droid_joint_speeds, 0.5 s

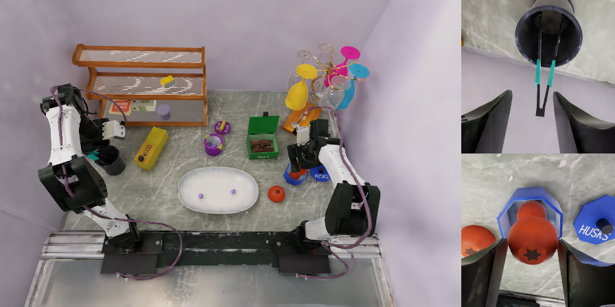R joints -4 82 56 -43 -6 -19, 283 -317 87, 34 8 -94, 28 -96 2, 58. L joints 23 97 94 -80 5 102, 309 455 185, 15 -5 -99, -97 -18 -14, 47. Camera -156 5 976, 48 -4 -87, 0 -100 5

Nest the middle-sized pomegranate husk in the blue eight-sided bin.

[0.00, 0.00, 0.00, 0.00, 0.00, -0.01, 0.51, 0.00, 0.01, 0.00, 0.03, 0.07, -0.03, 0.49]
